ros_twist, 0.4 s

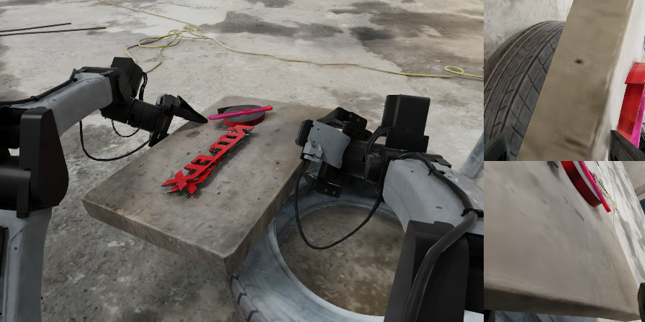R 418 -146 270, 68 64 -35, 59 -21 78, 98. L 499 109 227, 26 -86 -44, 22 -39 90, 68. Camera -126 -109 630, 79 15 -59, 18 -98 0

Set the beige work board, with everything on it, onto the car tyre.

right_twist: {linear: {x: 0.001, y: -0.058, z: -0.020}, angular: {x: -0.08, y: 0.03, z: -0.17}}
right_gripper: {position: 0.096}
left_twist: {linear: {x: 0.011, y: -0.042, z: -0.012}, angular: {x: 0.04, y: -0.02, z: -0.04}}
left_gripper: {position: 0.056}
